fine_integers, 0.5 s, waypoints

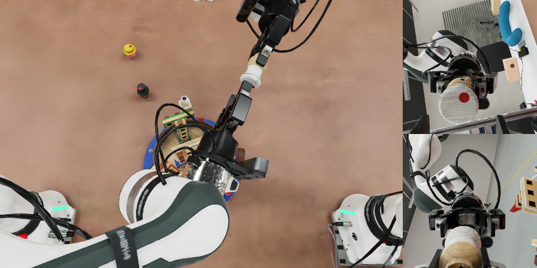R 317 -119 400, -92 39 -2, 12 22 -97, 42. L 253 -80 395, 93 -37 0, 9 23 -97, 69. Camera 0 1 849, 32 1 -95, 1 -100 0
31746,-11892,39985,-12408,-10735,7079,4228,25338,-7969,39496,-7894,15500,-13059,6938

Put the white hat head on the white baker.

31702,-11855,39969,-12418,-10764,7094,263,26854,-9635,39906,-7536,15374,-13250,6989
